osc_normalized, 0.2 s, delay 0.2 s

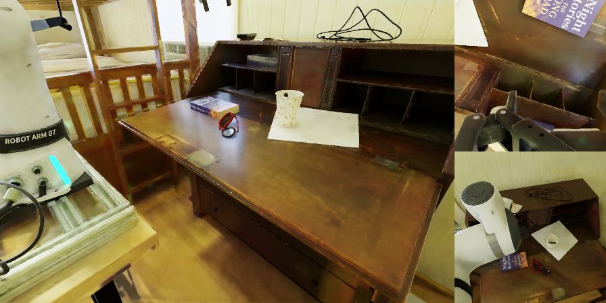R 608 20 357, 27 -5 -96, -25 96 -12, 88. Camera -37 -623 299, 63 61 -49, 68 -73 -3

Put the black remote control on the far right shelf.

[0.112, 0.052, -0.012, 0.024, -0.062, 0.009, -1.00]
